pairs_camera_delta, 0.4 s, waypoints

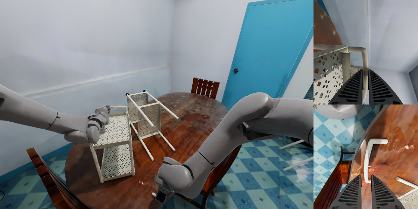R 72 404 688, 11 54 84, -88 -33 33, 27. L -320 25 833, -9 -30 95, -8 -95 -31, 14. Base. Camera 729, 1 -89 -45

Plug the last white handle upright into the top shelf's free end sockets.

R: position x=+0 y=+1 z=+0 rotation rx=-0.4 ry=-0.1 rz=-0.3 grip=+1 | L: position x=-1 y=+3 z=+2 rotation rx=+0.3 ry=+0.3 rz=-0.4 grip=-14
